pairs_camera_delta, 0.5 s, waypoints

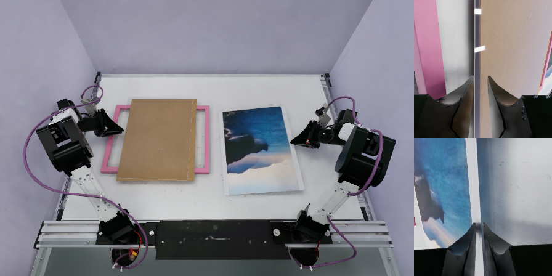R 361 11 1027, -62 -12 78, 71 35 62, 7. L -371 -36 1053, 64 -13 76, 67 -39 -63, 15. Camera 934, 0 -51 -86

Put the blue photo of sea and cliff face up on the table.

R: position x=+1 y=+5 z=+3 rotation rx=-1.8 ry=+0.4 rz=+0.1 grip=-7 | L: position x=+1 y=-2 z=-3 rotation rx=+0.2 ry=+0.3 rz=-0.7 grip=-1
